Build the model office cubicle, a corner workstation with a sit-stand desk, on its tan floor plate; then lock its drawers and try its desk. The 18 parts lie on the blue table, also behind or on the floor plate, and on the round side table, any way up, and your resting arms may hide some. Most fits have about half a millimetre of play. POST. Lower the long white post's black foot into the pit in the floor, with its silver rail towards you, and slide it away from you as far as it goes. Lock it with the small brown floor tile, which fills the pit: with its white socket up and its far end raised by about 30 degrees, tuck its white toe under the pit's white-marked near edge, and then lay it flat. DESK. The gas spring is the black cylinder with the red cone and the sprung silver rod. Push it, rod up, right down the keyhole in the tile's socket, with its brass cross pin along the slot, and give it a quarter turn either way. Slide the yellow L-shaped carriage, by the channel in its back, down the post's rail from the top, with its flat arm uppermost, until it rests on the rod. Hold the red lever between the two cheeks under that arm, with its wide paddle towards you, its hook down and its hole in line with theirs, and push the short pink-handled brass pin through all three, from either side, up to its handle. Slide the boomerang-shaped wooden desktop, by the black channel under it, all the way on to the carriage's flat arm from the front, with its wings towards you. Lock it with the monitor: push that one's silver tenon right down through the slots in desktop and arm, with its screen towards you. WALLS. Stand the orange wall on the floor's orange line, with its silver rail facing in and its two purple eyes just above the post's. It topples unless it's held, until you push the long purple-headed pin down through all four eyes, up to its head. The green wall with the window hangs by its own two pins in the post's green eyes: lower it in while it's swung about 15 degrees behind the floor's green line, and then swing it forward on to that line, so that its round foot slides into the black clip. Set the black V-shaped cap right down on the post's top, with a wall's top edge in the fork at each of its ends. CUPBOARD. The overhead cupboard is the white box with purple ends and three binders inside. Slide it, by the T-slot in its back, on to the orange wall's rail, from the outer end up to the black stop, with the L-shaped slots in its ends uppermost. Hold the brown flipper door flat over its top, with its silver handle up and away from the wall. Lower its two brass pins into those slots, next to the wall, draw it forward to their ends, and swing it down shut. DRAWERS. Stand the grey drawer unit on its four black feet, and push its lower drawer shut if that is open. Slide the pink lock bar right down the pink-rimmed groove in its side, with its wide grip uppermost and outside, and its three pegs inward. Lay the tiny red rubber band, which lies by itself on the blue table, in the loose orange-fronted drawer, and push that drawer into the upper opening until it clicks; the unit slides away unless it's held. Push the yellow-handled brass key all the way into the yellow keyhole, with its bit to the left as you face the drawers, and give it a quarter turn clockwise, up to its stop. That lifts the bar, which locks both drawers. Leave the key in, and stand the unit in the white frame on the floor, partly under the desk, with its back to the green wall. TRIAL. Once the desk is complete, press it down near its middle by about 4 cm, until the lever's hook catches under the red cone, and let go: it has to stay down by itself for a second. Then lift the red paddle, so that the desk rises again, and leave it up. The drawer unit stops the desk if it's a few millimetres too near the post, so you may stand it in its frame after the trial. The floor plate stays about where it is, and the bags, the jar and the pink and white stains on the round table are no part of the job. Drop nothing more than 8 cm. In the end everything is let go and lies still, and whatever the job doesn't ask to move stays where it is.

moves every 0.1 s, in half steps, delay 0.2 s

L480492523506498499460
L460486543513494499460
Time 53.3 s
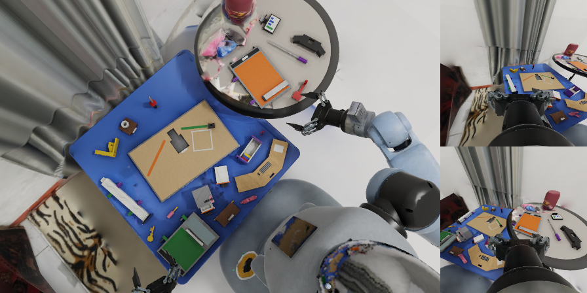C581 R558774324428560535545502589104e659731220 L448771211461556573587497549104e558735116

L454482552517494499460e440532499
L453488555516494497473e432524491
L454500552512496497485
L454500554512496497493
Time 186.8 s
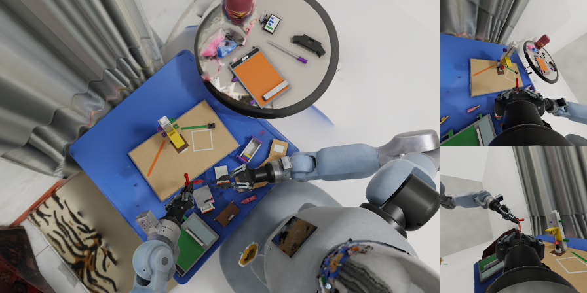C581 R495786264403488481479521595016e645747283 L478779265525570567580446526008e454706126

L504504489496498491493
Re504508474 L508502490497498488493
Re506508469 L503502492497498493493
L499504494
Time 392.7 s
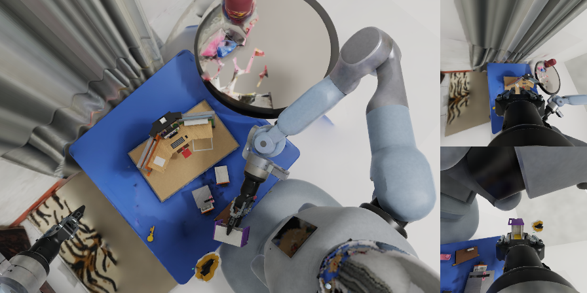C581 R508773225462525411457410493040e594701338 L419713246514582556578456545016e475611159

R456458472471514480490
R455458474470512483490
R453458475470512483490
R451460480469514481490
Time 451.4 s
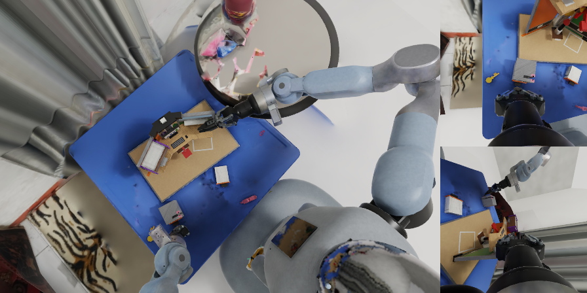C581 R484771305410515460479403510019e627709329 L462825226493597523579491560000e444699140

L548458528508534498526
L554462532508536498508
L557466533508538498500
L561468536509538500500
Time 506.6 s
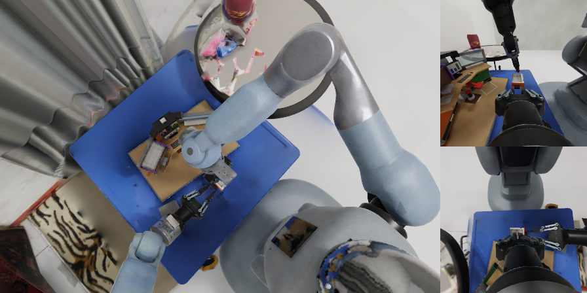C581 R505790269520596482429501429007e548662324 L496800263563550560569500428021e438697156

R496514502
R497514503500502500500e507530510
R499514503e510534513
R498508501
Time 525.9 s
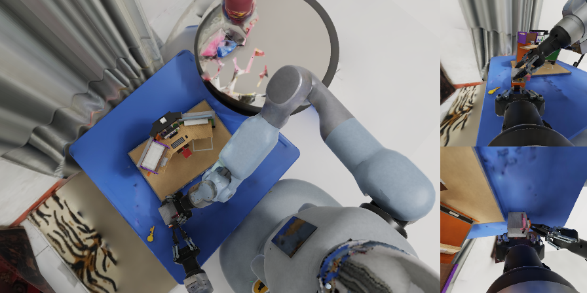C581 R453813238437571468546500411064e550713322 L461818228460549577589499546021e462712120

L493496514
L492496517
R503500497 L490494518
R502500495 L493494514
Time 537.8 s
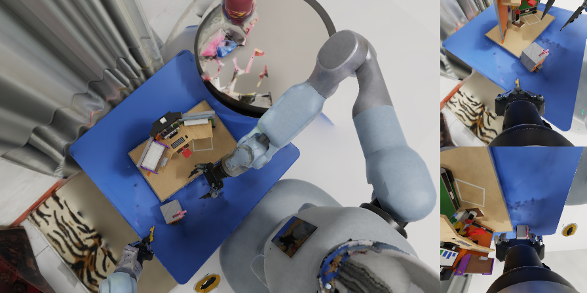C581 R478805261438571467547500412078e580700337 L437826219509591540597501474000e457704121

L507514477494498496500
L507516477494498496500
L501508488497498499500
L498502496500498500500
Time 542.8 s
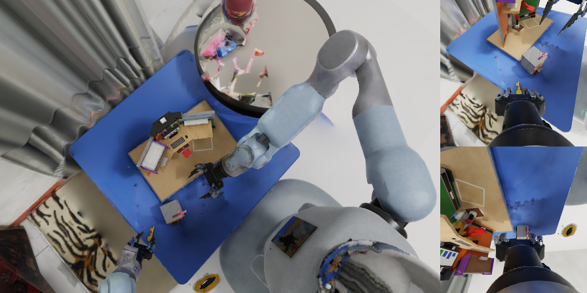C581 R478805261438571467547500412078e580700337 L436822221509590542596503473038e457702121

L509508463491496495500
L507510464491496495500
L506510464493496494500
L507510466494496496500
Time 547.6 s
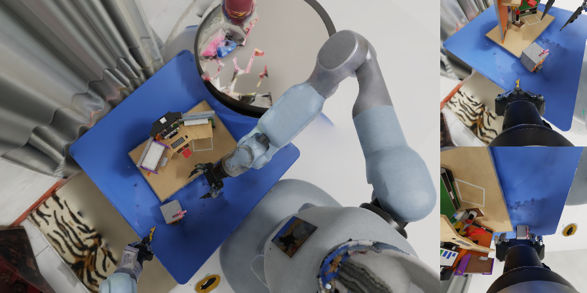C581 R478805261438571467547500412078e580700337 L437826219510591540596501474000e457703121

L507516477494498496500
L507516477494498496500
L503516479495496498500
L506514480495496498500
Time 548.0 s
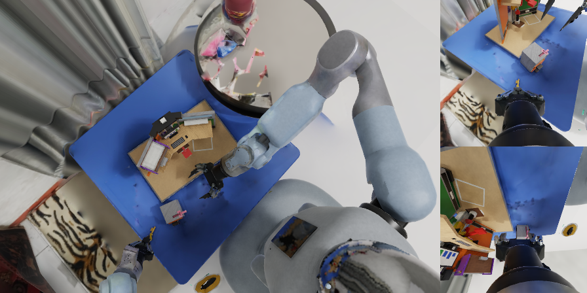C581 R478805261438571467547500412078e580700337 L437826219510591540597501474000e457704121

L508514479495498498500
L508516479494498496500
L507516477494498496500
L505516478495498498500
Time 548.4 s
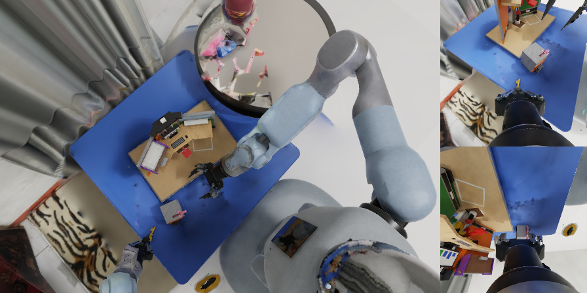C581 R478805261438571467547500412078e580700337 L437826219509591540597501474000e457704121

L505514478495496498500
L505514478495496498500
L507516477495498498500
L506516475495498498500
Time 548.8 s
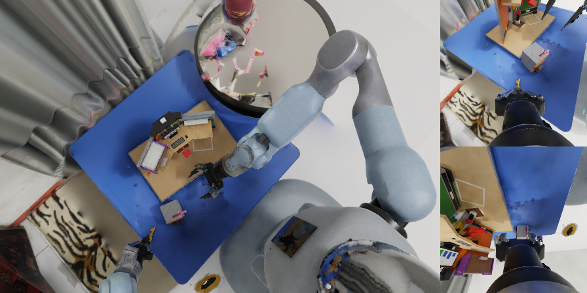C581 R478805261438571467547500412078e580700337 L437826219509591540597502474000e457704121

L507516477494498496500
L504516476494496496500
L503514477495496498500
L505514478495498498500
L507516477495498498500
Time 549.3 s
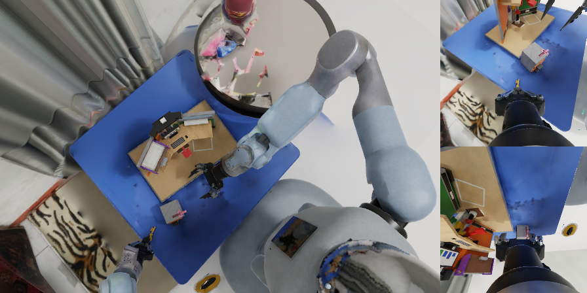C581 R478805261438571467547500412078e580700337 L437826219510591540597501474000e457704121

L507514477495498498500
L503508488497498499500
L502502495499500498500
L501504493
L502508486
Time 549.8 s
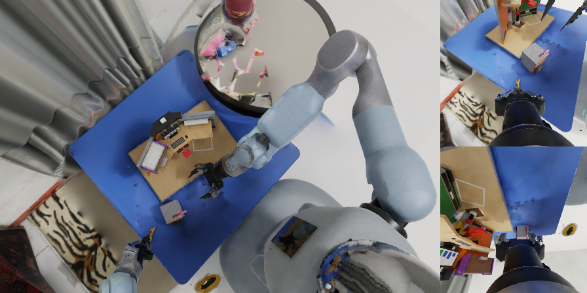C581 R478805261438571467547500412078e580700337 L437826220509591541596502473000e457704121

L504514480495496498500
L504514480495496498500
L506514480495498498500
L506514480495498498500
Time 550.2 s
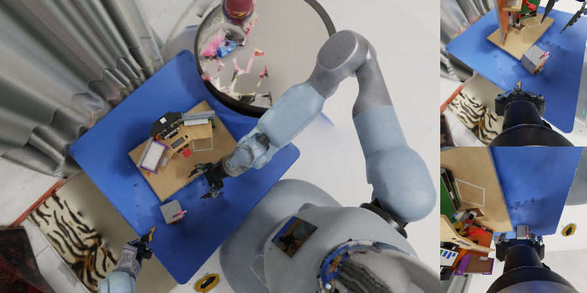C581 R478805261438571467547500412078e580700337 L436825221509591542596503473000e457704122

L506514480495498498500
L506516480495498498500
L506516480495496498500
L506514480495496498500
L508514479494498496500
L508516479494498496500
L503516479495496498500
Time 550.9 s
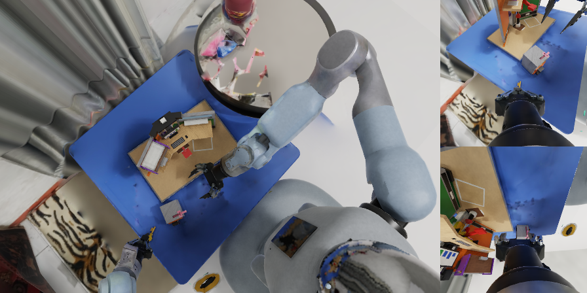C581 R478805261438571467547500412078e580700337 L436825222509591542596503473000e457704122

L503516479495496498500
L505516478495498498538
L507516477494498496538
L508514479494498496530
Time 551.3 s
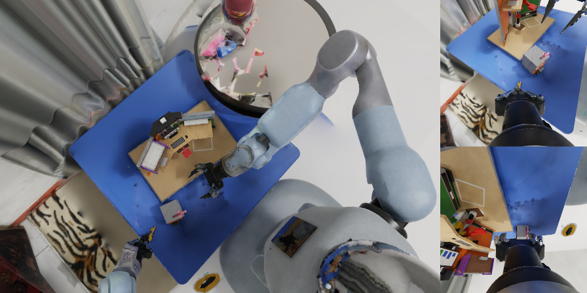C581 R478805261438571467547500412078e580700337 L436825222508591541596503473000e457704122

L506514480495496498512
L504516480497496497500
L508516479497498497500
L504516476494498496500
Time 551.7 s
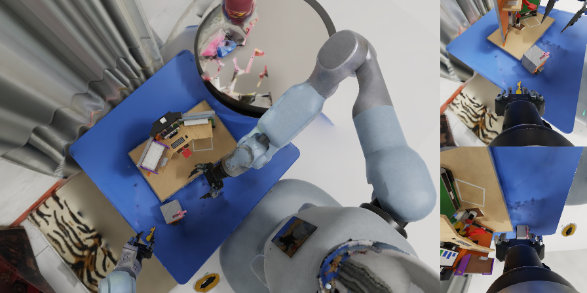C581 R478805261438571467547500412078e580700337 L436825222509591541596503473037e457704122

L505516478494498496500
L503514477495496498500
L506514480495496498500
L506516480495498498500
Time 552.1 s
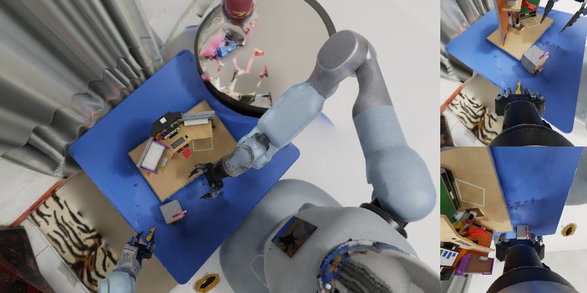C581 R478805261438571467547500412078e580700337 L436825221509590542596503473038e457704122

L505516478495498498500
L505514478495496498500
L505514478495496498500
L507516477494498496500
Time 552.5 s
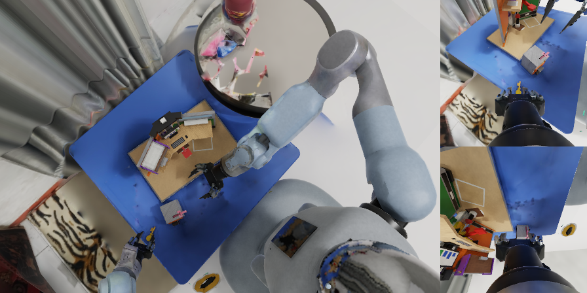C581 R478805261438571467547500412078e580700337 L436825222509590542596503473038e457704122

L505516478494498496500
L503516477495496498500
L504514480495496498500
L506514480495498498500
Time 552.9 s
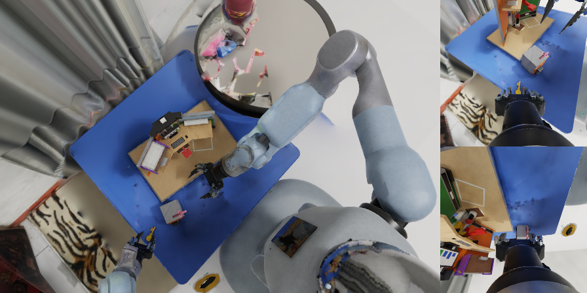C581 R478805261438571467547500412078e580700337 L436825221509591542596503473038e457704122

L508514479495498498500
L508514479494498496500
L506514480494498496500
L503516479495496498500
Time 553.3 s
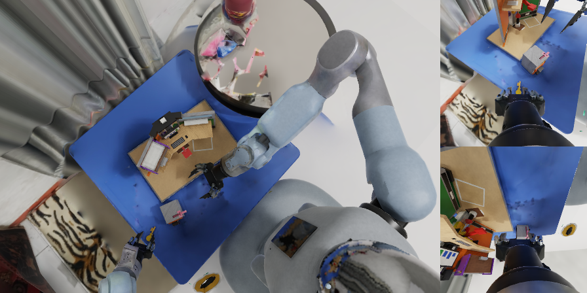C581 R478805261438571467547500412078e580700337 L436825222509591541596503473038e457704122

L503516479495496498500
L505516478495498498500
L508516479495498498500
L508516479496498495500
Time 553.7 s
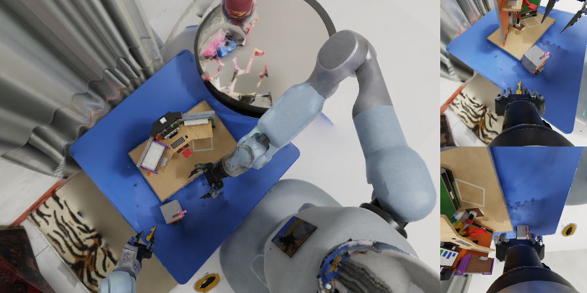C581 R478805261438571467547500412078e580700337 L436825222508591541596503473038e457703121

L504490474497498497500
L497464470
L498472466
L504494465495496498500
L509508463494496496500
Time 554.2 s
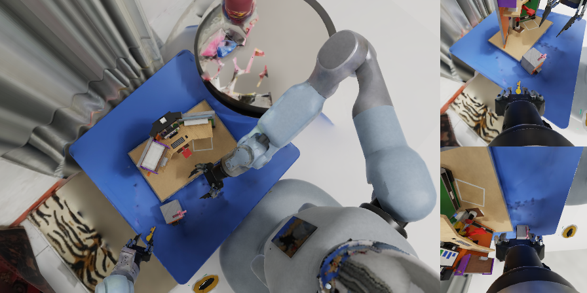C581 R478805261438571467547500412078e580700337 L435819220509590542596503473038e458700120

L507510464491496495500
L508510465491496495500
L507508468494496496500
L507508466494496496500
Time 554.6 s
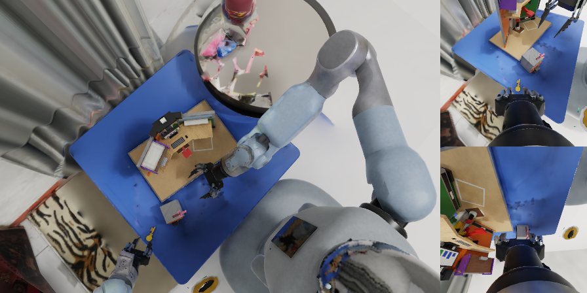C581 R478805261438571467547500412078e580700337 L435817217509591541596503473038e458696118

L507510468494496496500
L507512472494498496500
L509514476494498496500
L505514478494496496500
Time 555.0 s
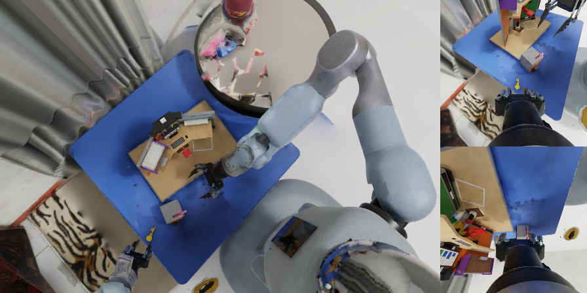C581 R478805261438571467547500412078e580700337 L435816215509591540597502474038e459695117

L505514478495496498500
L506514480495498498500
L506514480495498498500
L505514478494496496500
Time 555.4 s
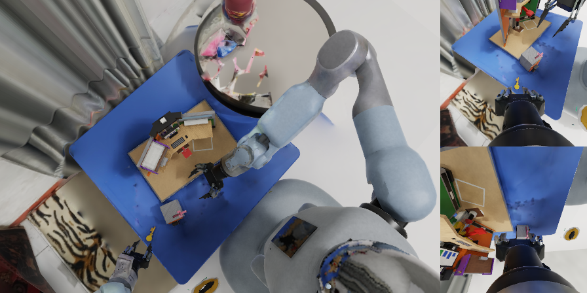C581 R478805261438571467547500412078e580700337 L436816215509591540597502474038e459695117

L505514478494496496500
L506514480495498498500
L504514480
L504514480497496497500
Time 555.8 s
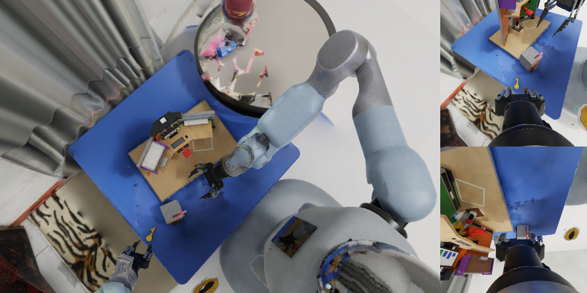C581 R478805261438571467547500412078e580700337 L436816215509591539597501474038e459695117

L504514480497496497500
L505514478494496496500
L504514476494498496500
L505514478495498498500
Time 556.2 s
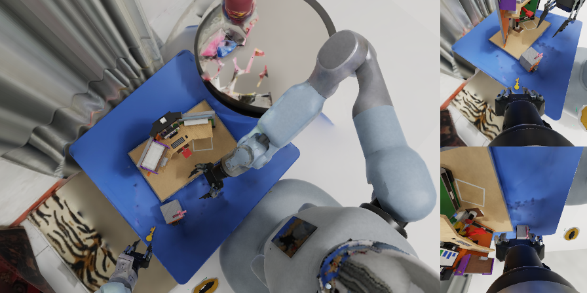C581 R478805261438571467547500412078e580700337 L436816215509591540597502474038e459695117

L502514479495496498500
L504514480495496498500
L505514478495496498500
L506514480495498498500
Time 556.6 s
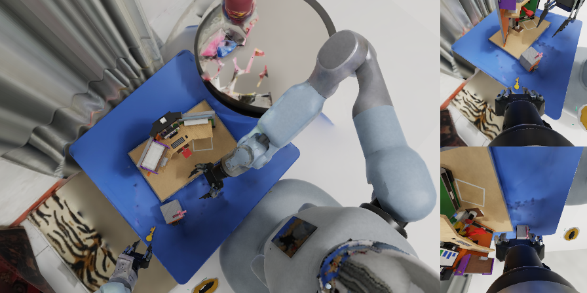C581 R478805261438571467547500412078e580700337 L436816215509591540597502474038e459695117

L505514478494498496500
L505514478494496496500
L503514479495496498500
L504514480497496497500
